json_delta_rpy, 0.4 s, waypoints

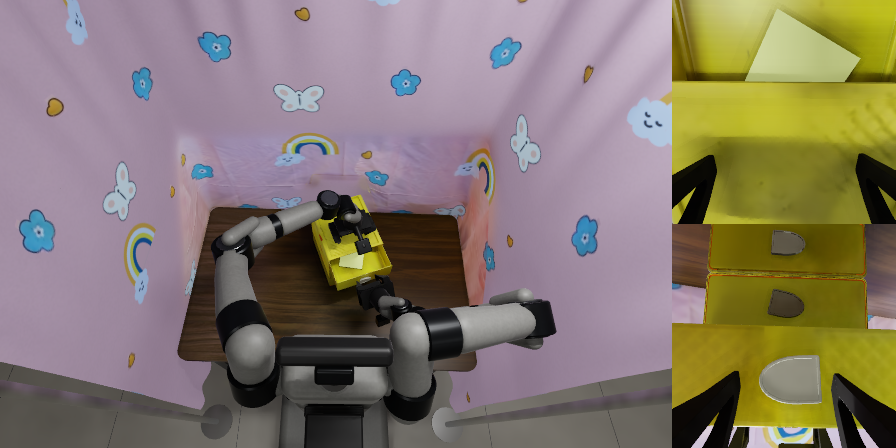R 313 -104 193, 76 28 -59, -35 94 0, 59. L 450 -56 233, 0 -1 -100, -34 94 -1, 89. Camera -118 -2 1292, 50 0 -86, 0 -100 0

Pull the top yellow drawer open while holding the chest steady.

{"right": {"position": {"x": -0.5, "y": 2.1, "z": -0.6}, "rotation": {"roll": 0.4, "pitch": 0.1, "yaw": 0.0}, "grip": 0.58}, "left": {"position": {"x": -1.0, "y": 1.1, "z": -3.0}, "rotation": {"roll": 0.5, "pitch": 0.1, "yaw": -0.1}}}
